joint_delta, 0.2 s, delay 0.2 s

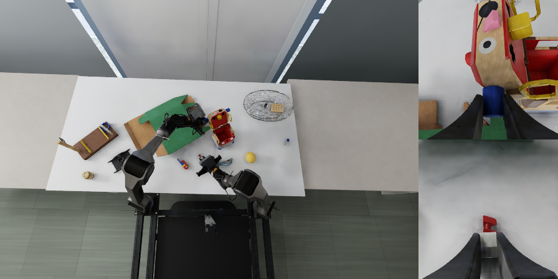R joints 62 116 -30 20 -47 -1, 250 15 15, 62 55 -57, 65 -76 -2, 15. L joints -25 111 -81 -52 35 70, 427 12 162, 36 -63 -69, -87 -50 0, 20. Camera 0 0 1108, 32 -2 -95, 3 -100 3

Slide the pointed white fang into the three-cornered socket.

R494460508507536489485 L500496505498490500480
